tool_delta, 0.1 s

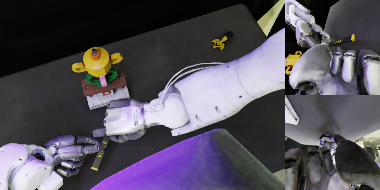R -96 701 163, -43 89 -14, 88 38 -27, 15, tips -27 -85 196, -23 -104 194, -14 -76 99, 6 -79 90, 22 -88 79. L -117 716 136, 95 30 -2, -27 90 34, 22, tips -43 81 195, -40 111 195, -18 73 100, 1 74 93, 22 80 85. Camera 789, 0 93 38, 100 0 0

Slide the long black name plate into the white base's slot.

R500500500500500500485t500500500 L498499502500500500499r500500500
